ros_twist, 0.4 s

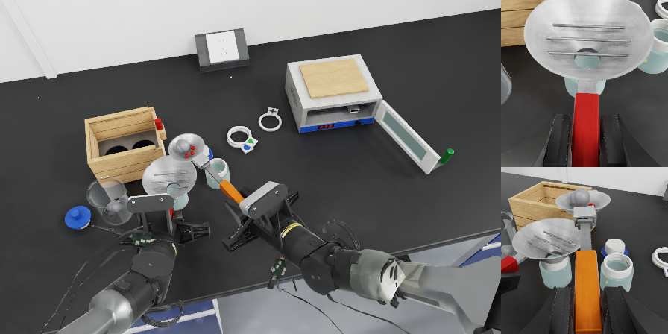R 370 -26 151, 83 45 -33, 48 -88 1, 17. L 392 111 95, 77 -10 -63, -13 -99 1, 16. Camera 18 34 778, 55 -13 -82, -23 -97 0

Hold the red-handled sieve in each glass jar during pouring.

right_twist: {linear: {x: -0.001, y: 0.000, z: -0.002}, angular: {x: -0.01, y: -0.01, z: -0.01}}
right_gripper: {position: 0.003}
left_twist: {linear: {x: 0.000, y: 0.000, z: 0.000}, angular: {x: 0.00, y: 0.00, z: 0.00}}
left_gripper: {position: 0.000}
